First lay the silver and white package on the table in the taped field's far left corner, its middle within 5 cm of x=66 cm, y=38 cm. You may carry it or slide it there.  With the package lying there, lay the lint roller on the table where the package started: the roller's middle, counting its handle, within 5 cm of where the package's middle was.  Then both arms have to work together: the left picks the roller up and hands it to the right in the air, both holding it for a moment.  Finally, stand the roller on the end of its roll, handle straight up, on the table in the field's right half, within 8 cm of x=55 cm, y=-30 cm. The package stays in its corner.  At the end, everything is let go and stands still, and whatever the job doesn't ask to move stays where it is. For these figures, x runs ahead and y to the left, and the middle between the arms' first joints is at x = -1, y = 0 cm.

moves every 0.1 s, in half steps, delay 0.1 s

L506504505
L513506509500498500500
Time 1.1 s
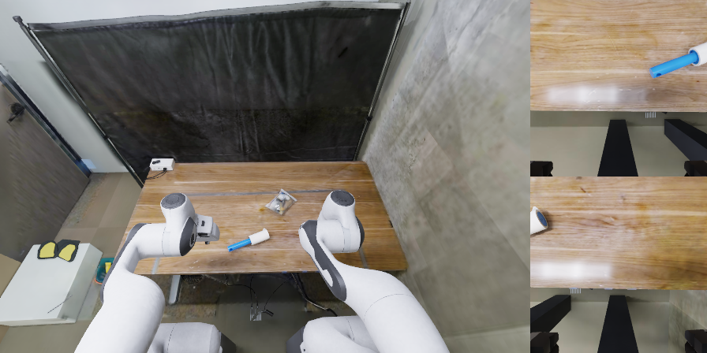C551 R558718343500600500600500505079e561633228 L433718339501600498600499503079e436632225

L542520531500490500500
L566532551500486500500
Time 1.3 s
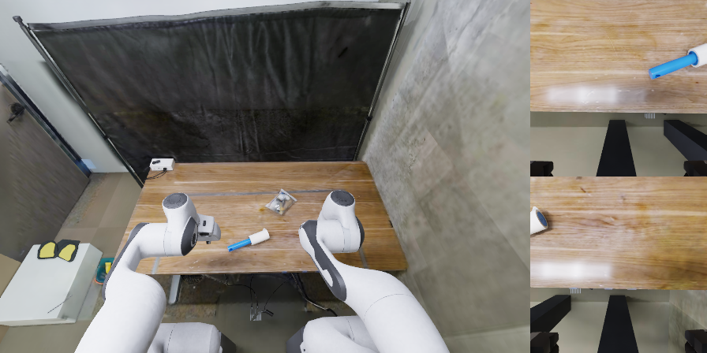C551 R558718343500600500600500505079e561633228 L435719341501600498600499505079e436631228

L591544568499484502500
L596548575500480500500
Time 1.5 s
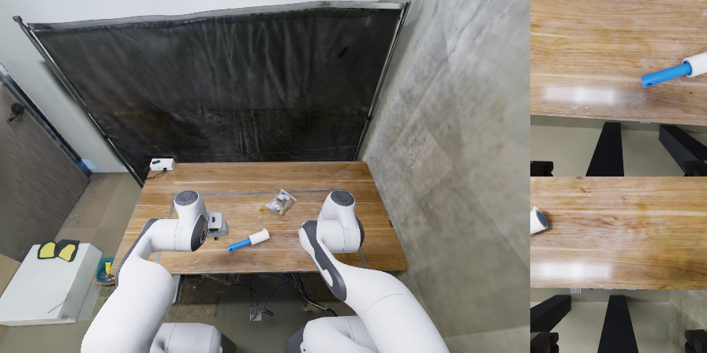C551 R558718343500600500600500505079e561633228 L443723346501600498599499510079e436628236

L599546577500478500500
L599548577500478500500
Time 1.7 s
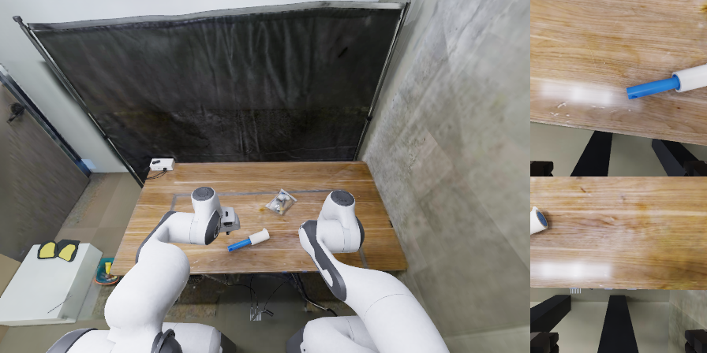C551 R558718343500600500600500505079e561633228 L453728354501600499598499518079e438626248

L599548577500480500500
L599548577500480500500
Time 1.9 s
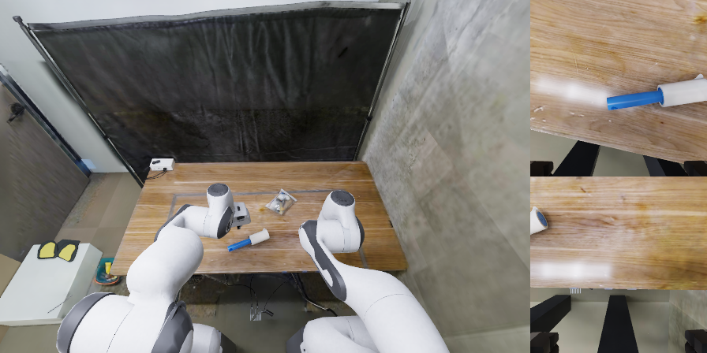C551 R558718343500600500600500505079e561633228 L464733362501600499597499526079e440625260

L598548576499480502500
L599546577501480503500
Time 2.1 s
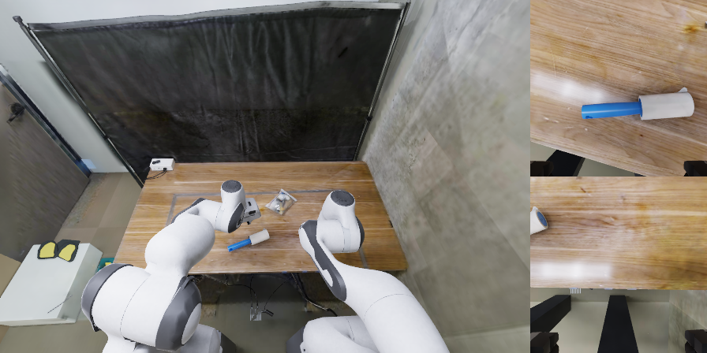C551 R558718343500600500600500505079e561633228 L474738370502600499594499533079e442627273

L599548577501480503500
L597548578501480503500
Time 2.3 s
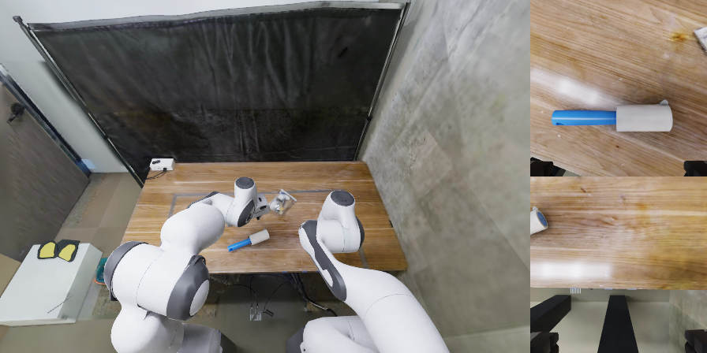C551 R558718343500600500600500505079e561633228 L485743377501600499592499540079e444630285

L597548578499480502500
L599546579500478500500
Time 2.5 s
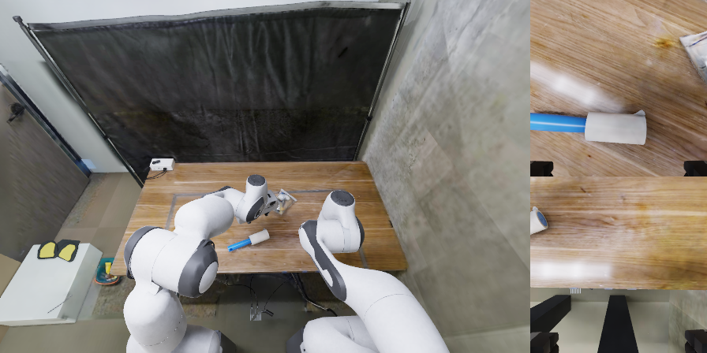C551 R558718343500600500600500505079e561633228 L495749385501600499588500547079e447636296

L597546578499478502500
L597548578501480503500
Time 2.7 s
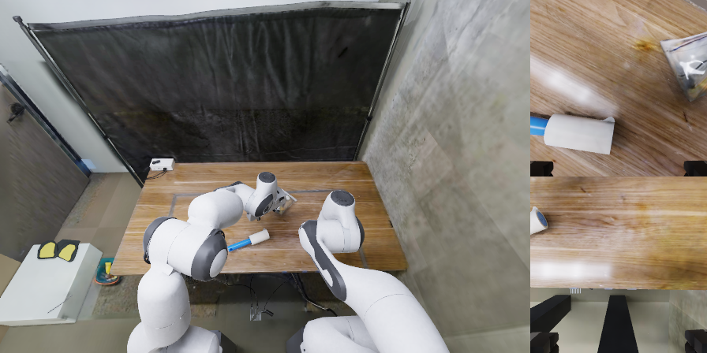C551 R558718343500600500600500505079e561633228 L506754393502600499584499554079e451643306

L599548579501480503500
L599548579501480503500
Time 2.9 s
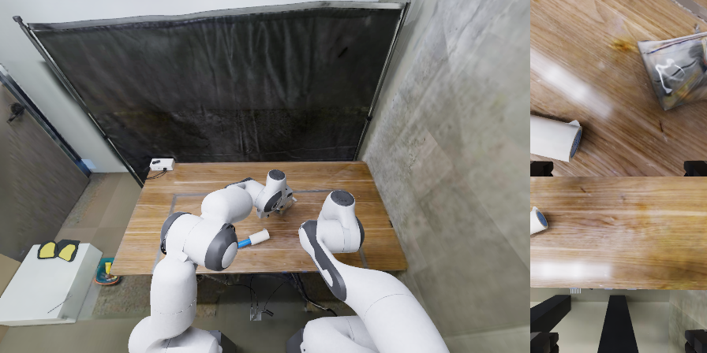C551 R558718343500600500600500505079e561633228 L516759400501600500580499560079e457651314

L593546576499480502500
L591544575499480502500
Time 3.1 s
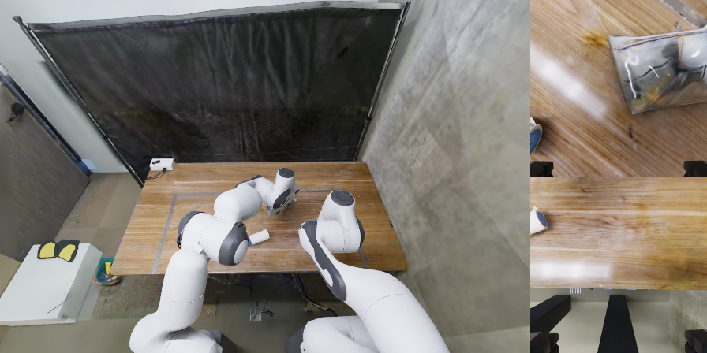C551 R558718343500600500600500505079e561633228 L527764408501600500575499566079e463662320

L569534557499486502500
L548522541499492502500
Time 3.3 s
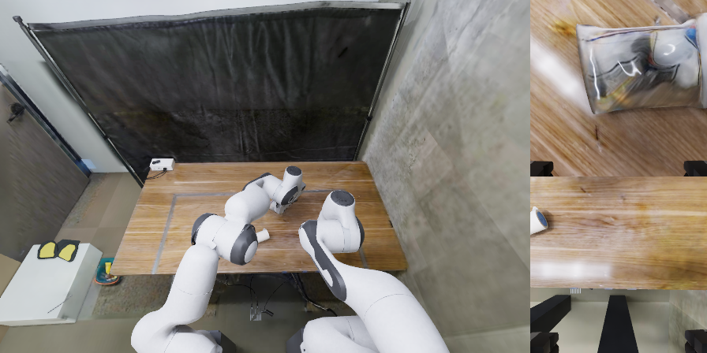C551 R558718343500600500600500505079e561633228 L537770416500600500570500572079e470676325

L519506519
L504500509
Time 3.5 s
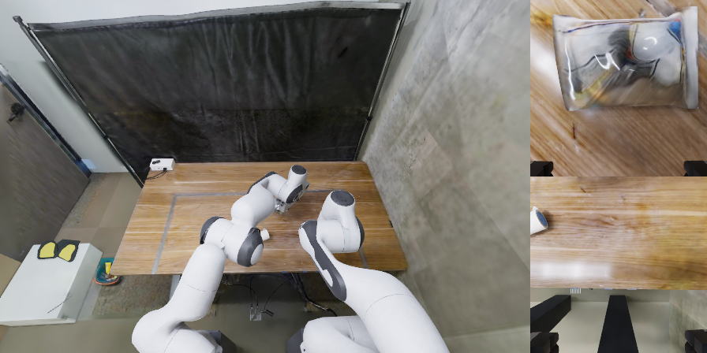C551 R558718343500600500600500505079e561633228 L540771419500600500569500573079e473681326

hold
hold
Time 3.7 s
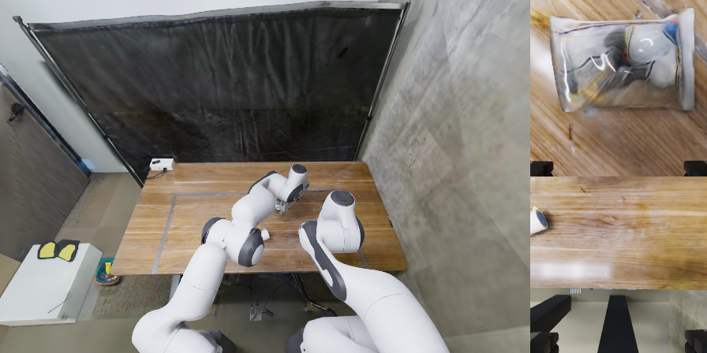C551 R558718343500600500600500505079e561633228 L540771419500600499569500573079e473682326

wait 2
L500508500
L500514500
L499546502500498500500
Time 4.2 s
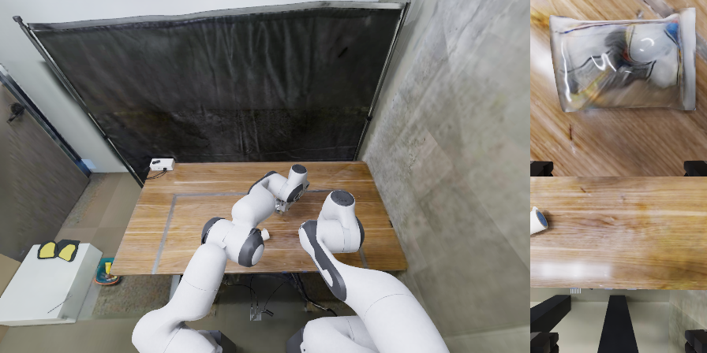C551 R558718343500600500600500505079e561633228 L540771419500600499569501573079e473683326

L499572506
L502588505
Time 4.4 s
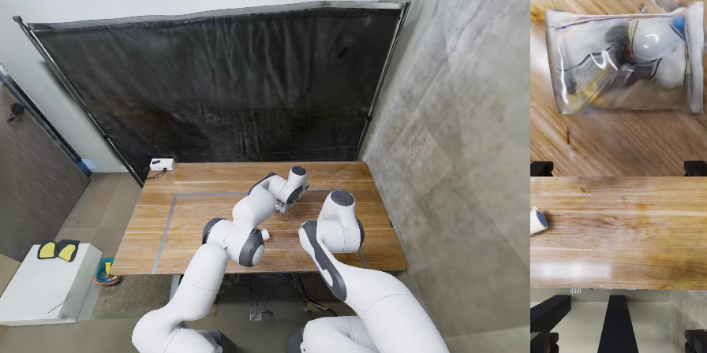C551 R558718343500600500600500505079e561633228 L539779419500600499568501573079e474687327

L503582504
L502548505
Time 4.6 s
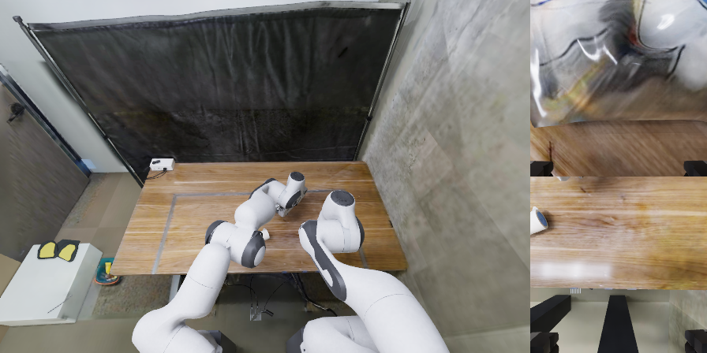C551 R558718343500600500600500505079e561633228 L539787419500600499568501573079e474691328

L499524506
L487504516
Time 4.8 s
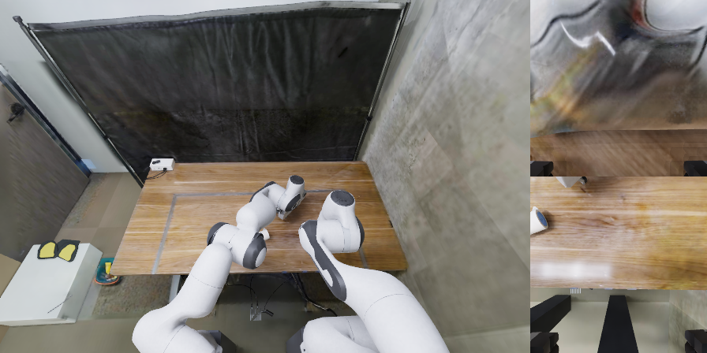C551 R558718343500600500600500505079e561633228 L539792419500600499568500573079e475695328

L477500522
L467500546495474488500
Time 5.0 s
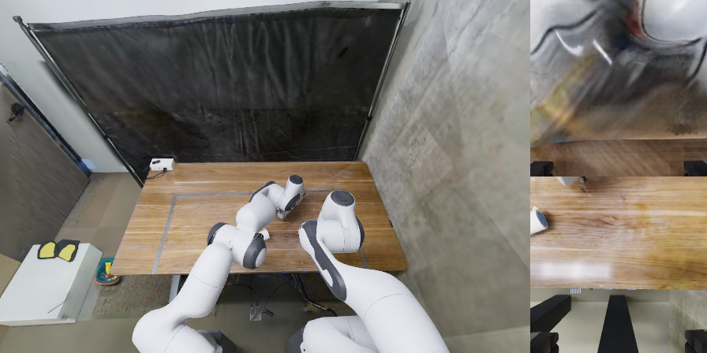C551 R558718343500600500600500505079e561633228 L537791421500600500568500573079e474697329

L462500564490450477500
L445500575489440469500
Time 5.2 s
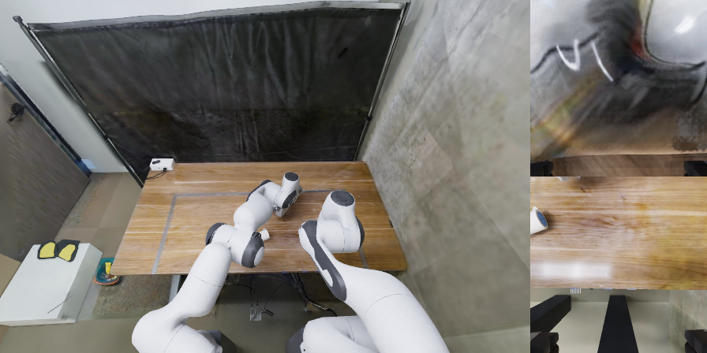C551 R558718343500600500600500505079e561633228 L533791428508600497553498585079e471701331

L435500572492436469500
L422498558497440480500
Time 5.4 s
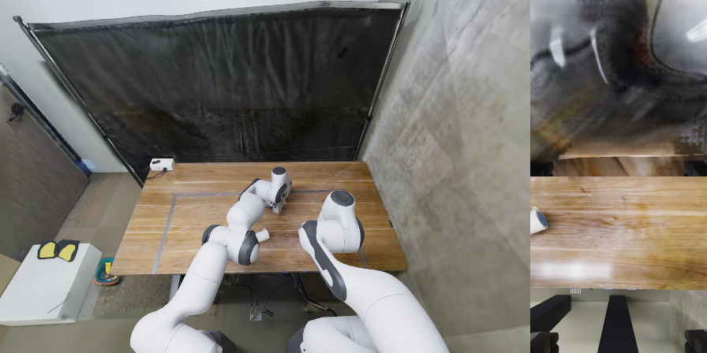C551 R558718343500600500600500505079e561633228 L527791434518598497536497593079e467704333

L410500547499446493500
L401500529500454500500
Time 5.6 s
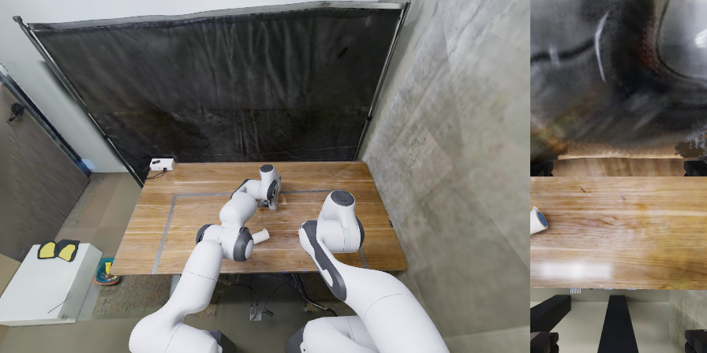C551 R558718343500600500600500505079e561633228 L518791440524597500514496599079e462704335

L395500519500462500500
L391502506500470500500
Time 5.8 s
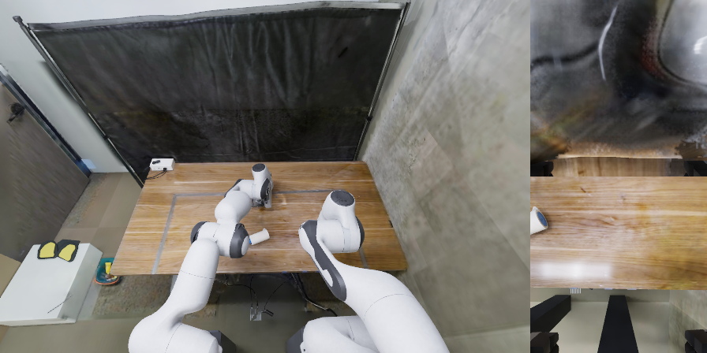C551 R558718343500600500600500505079e561633228 L505791444523597505495496600079e457698336

L390502499500476500500
L393502489500480500500
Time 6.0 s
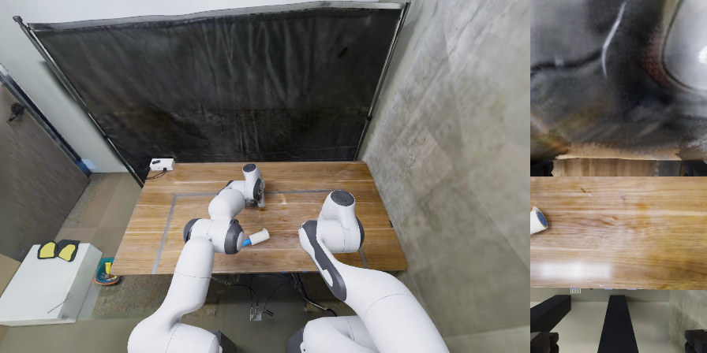C551 R558718343500600500600500505079e561633228 L493791445523597507485496599079e452692337

L394500483499484502500
L392500477497490505500
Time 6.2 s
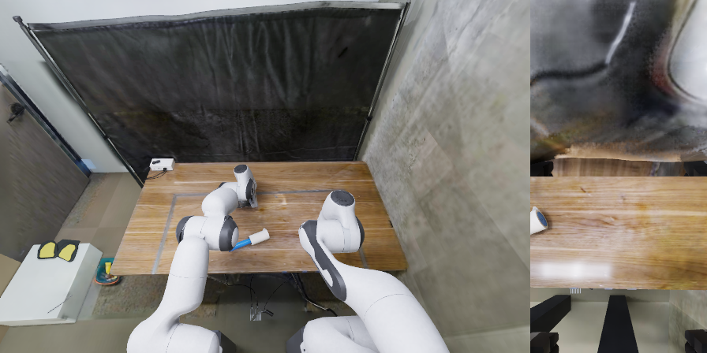C551 R558718343500600500600500505079e561633228 L481791443522597508479496598079e448687336

L393502475497492510500
L394502474495494513500
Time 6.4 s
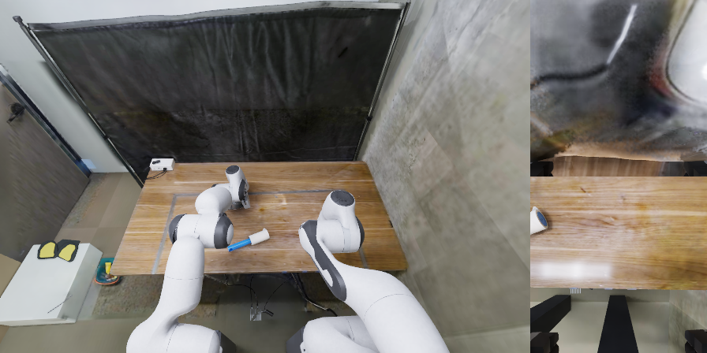C551 R558718343500600500600500505079e561633228 L469791441518598507476497597079e444683336

L395502472494496515500
L394502469493496514500
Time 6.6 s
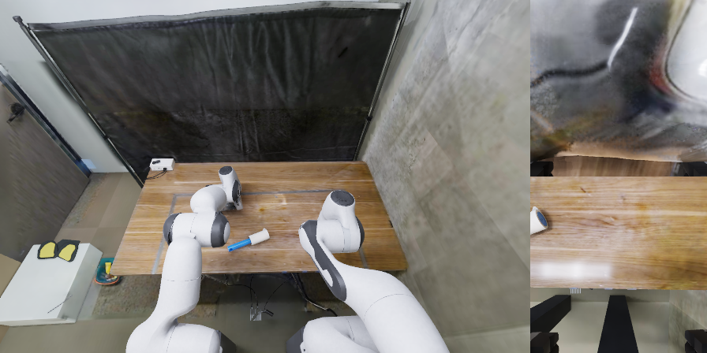C551 R558718343500600500600500505079e561633228 L458791438512599506475498597079e442680335

R499502502 L392502468493496514500
R484516509500486500500 L392504468493498512500
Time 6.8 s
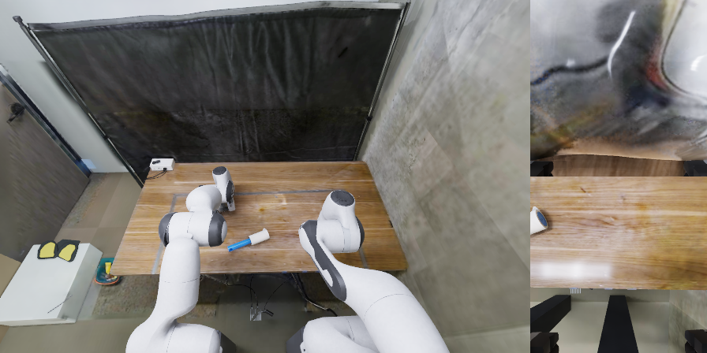C551 R558718343500600500600500505079e561632228 L446791435508600503473499596079e440677334

R467528519500472500500 L395502467493500512500
R438556535500450500500 L400502467495500509500
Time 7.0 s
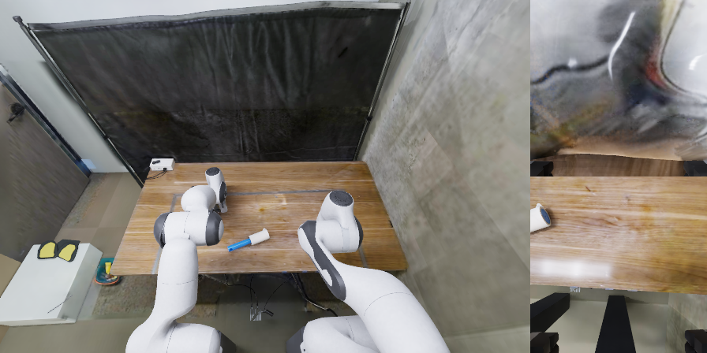C551 R556719344500600500599500512079e562632230 L438791433504600502473499596079e438675333

R421572547500434500500 L401502468497500505500
R410582554500428500500 L421502474
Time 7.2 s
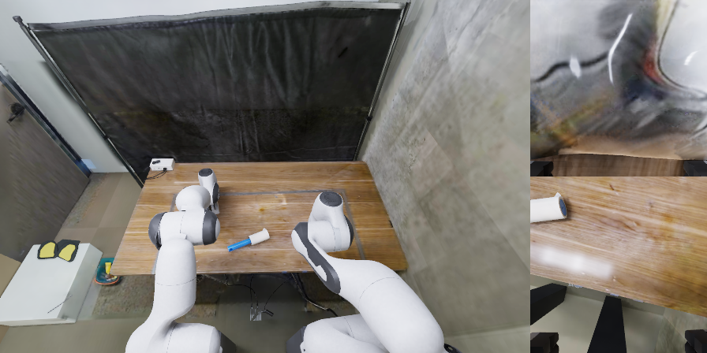C551 R548725348500600500594500534079e563629238 L427791430501600500472500596079e434674333

R409582556500426500500 L434502479
R412578555499426502500 L466502487
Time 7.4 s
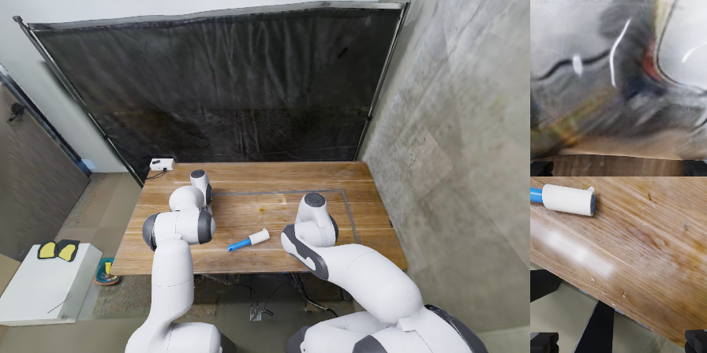C551 R536736354500600500576499564079e562626255 L416791427501600500473500596079e431672332

R410580554499426502500 L484502492
R412580555500426500500 L499502497
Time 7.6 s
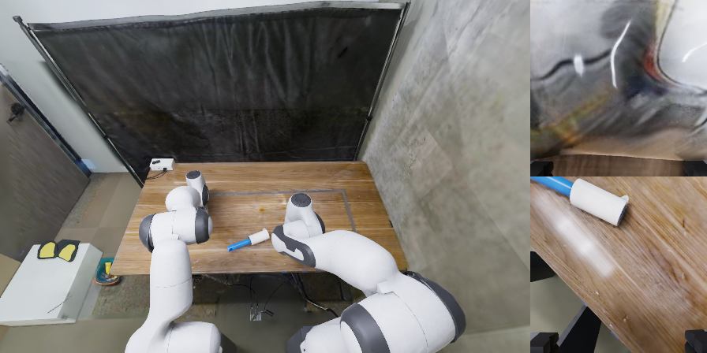C551 R527745360500600500555500584079e558626269 L414791426501600500473500596079e430672332

R409580556500426500500 L505502498
R410580554500426500500 L514484503
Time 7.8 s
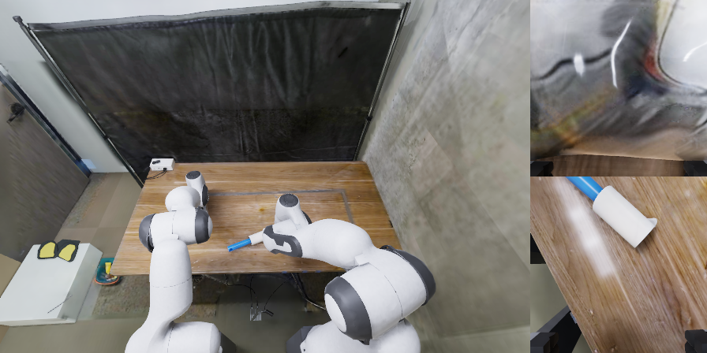C551 R517753365500600500529500596079e552628281 L414791426501600500473500596079e430672332

R409580556499424502500 L524468506
R415578555500428500500 L519432503
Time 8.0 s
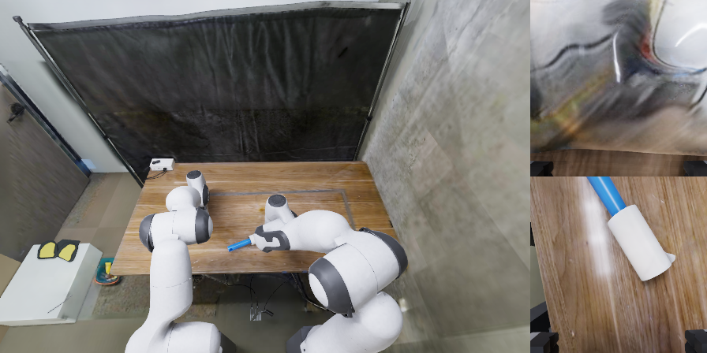C551 R507762370500600500500500600079e546633293 L417788427501600500473500596079e431670331

R417574551500432500500 L508408497
R442552537500452500500 L498418495
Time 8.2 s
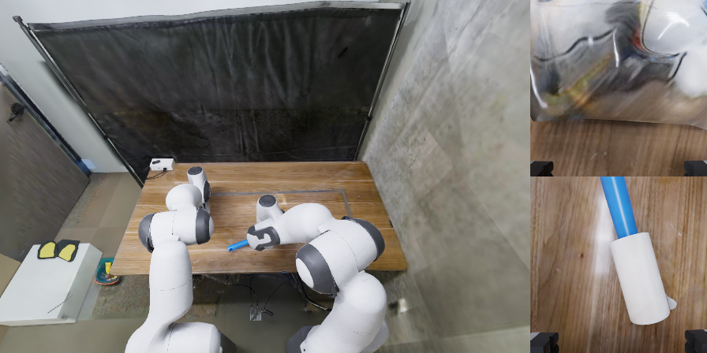C551 R499770375500600500474500596079e541638302 L418779428501600500473500596079e431665328

R462532525500472500500 L498444495
R489510512500486500500 L501484498
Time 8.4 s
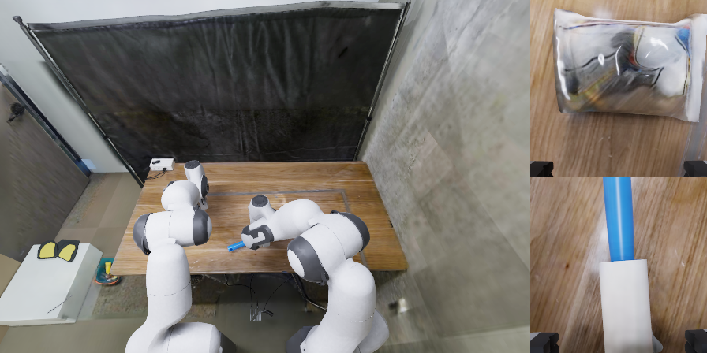C551 R495773377500600500465500594079e539642306 L418773427501600500473500596079e432661326

R495502504
hold
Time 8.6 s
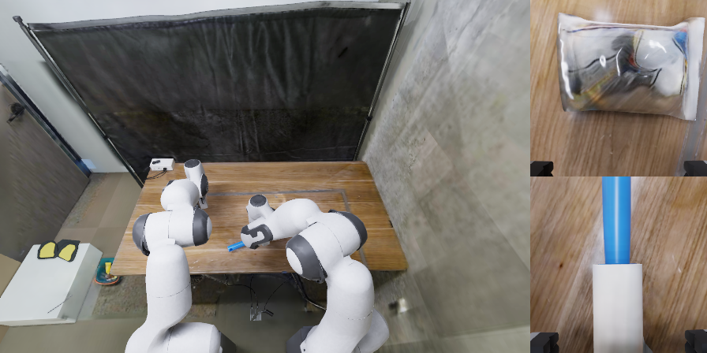C551 R494774378500600500462500592079e539643308 L418771427501600500473500596079e432661325

hold
hold
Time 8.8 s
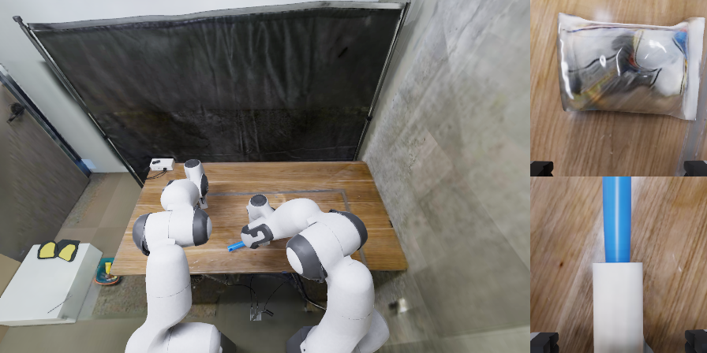C551 R494774378500600500462500592079e539643308 L418771427501600500473500596079e432661325

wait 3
R496508498
R493514496
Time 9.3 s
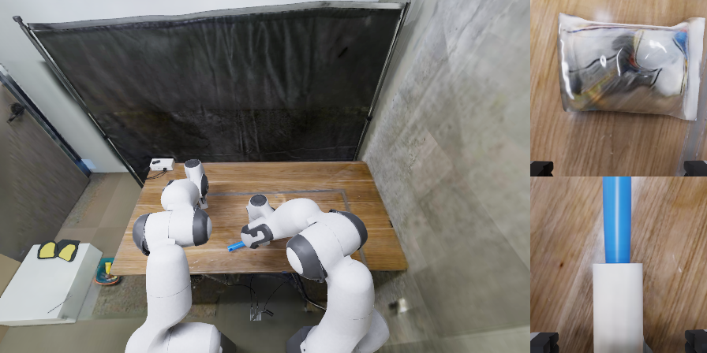C551 R494774378500600500462500592079e539643308 L418772427501600500473500596079e432661325

R484538492
R479558489
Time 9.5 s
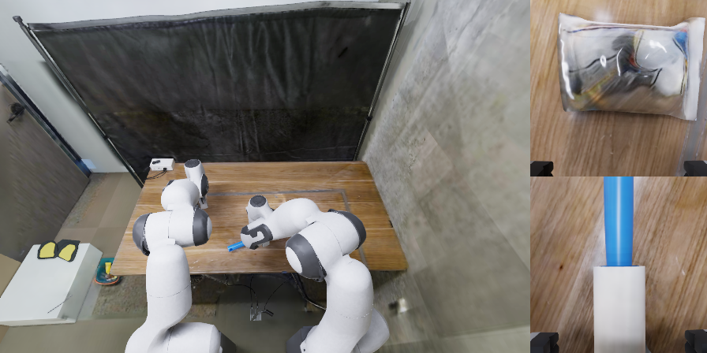C551 R493777377500600499462501592079e537645310 L418772427501600500473500596079e432661325

R484572492
R494570499503498499500
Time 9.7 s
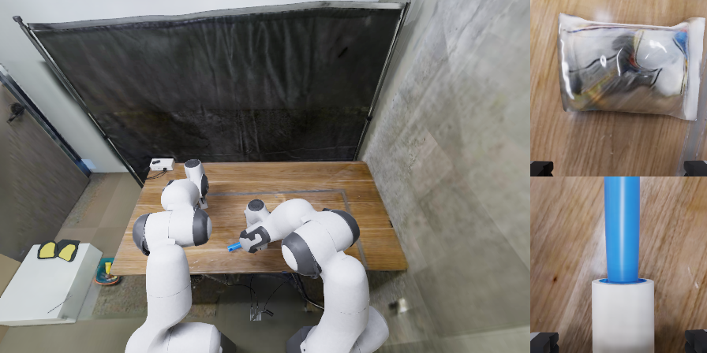C551 R490785376500600499461501592079e535648313 L418772427501600500473500596079e432661325

R502542505503498499493
R501520503501500498493
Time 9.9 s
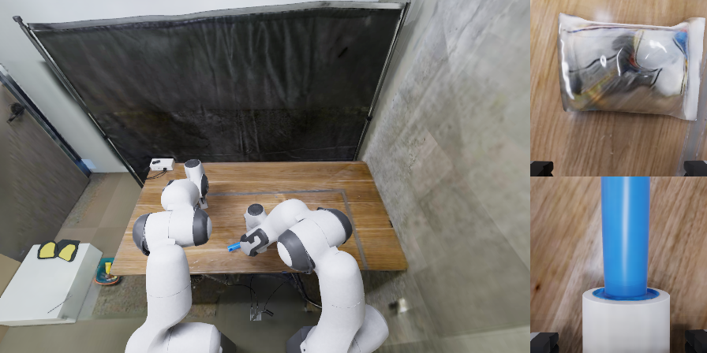C551 R490790376500600499461501592075e533651316 L418772427501600500473500596079e432661325

R499500502501500498486
R500498500501500498486
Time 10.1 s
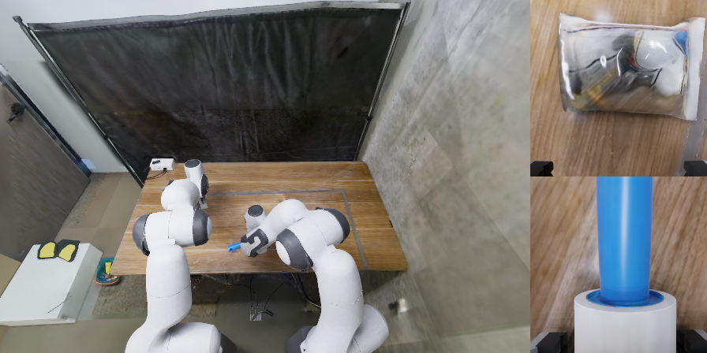C551 R490791376500600499461501592063e533653317 L418772427501600500473500596079e432661325

R500498500501500498486
R502498501500500500486
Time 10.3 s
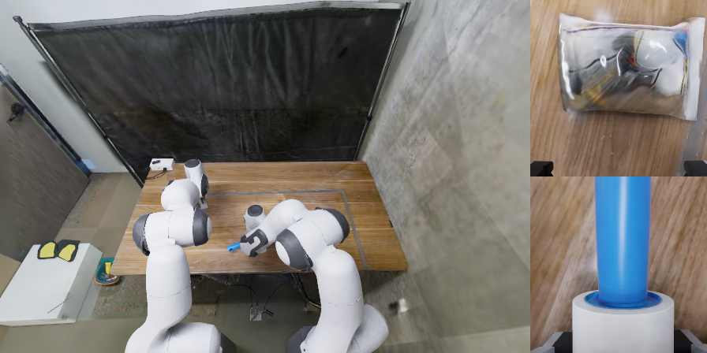C551 R490791376500600499461501592051e533653317 L418772427501600500473500596079e432661325

R502498501500500500493
R500488500500500500486
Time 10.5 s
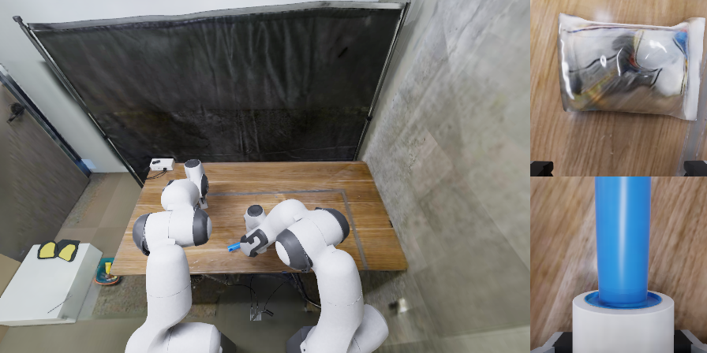C551 R490791376500600499461501592051e533652317 L418772427501600500473500596079e432661325

R500476500500500500493
R502448501501504498493
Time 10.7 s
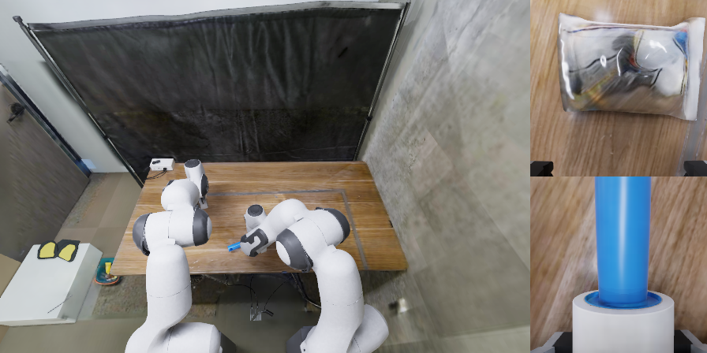C551 R490790377500600499461501592051e533651316 L418772427501600500473500596079e432661325

R507428504500510500493
R516444517500532500490
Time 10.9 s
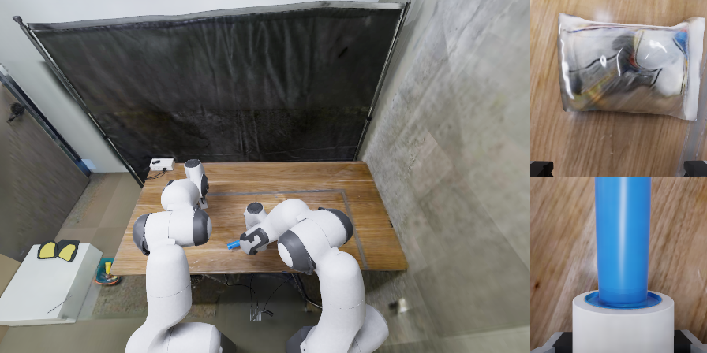C551 R490785377500600499463501593051e535649314 L418772427501600500473500596079e432661325

R522474532500552500490
R528502546501566498490
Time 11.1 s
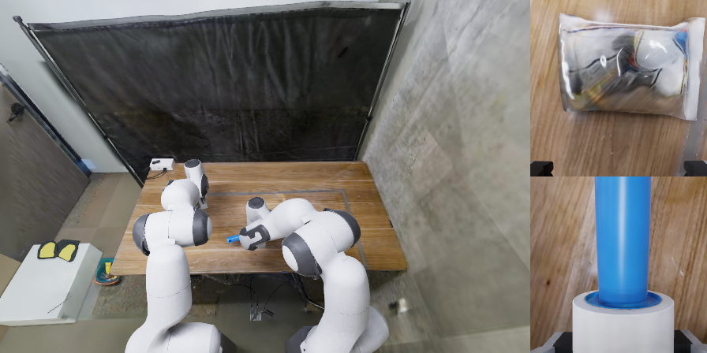C551 R493779380500600499483501599051e536646311 L418772427501600500473500596079e432661325

R527502552501574498490
R528496553501578498490
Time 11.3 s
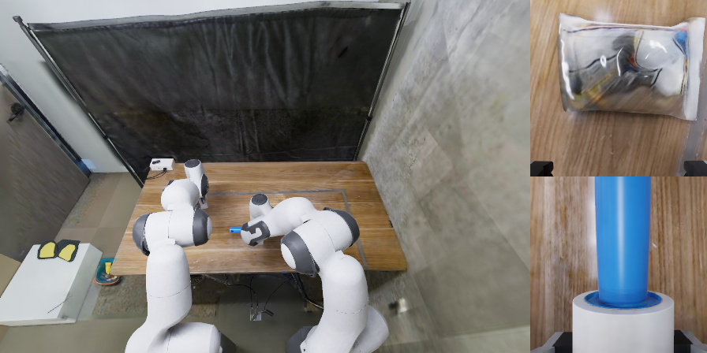C551 R496779384500600499505501600051e536647312 L418772427501600500473500596079e432661325

R530498554500578500490
R528502553500576500490
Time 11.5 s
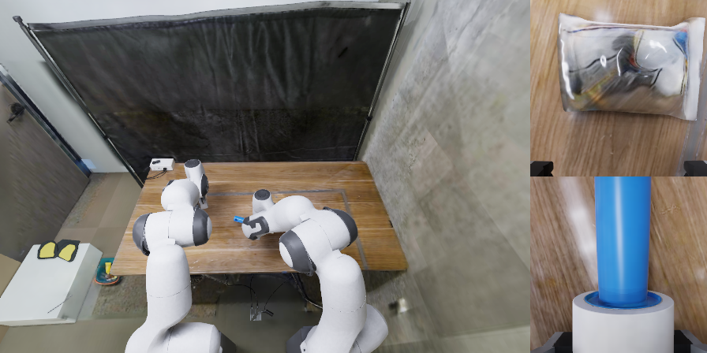C551 R500779391499600500541501591051e535649314 L418772427501600500473500596079e432661325

R527502555501576498490
R527498555501578498490
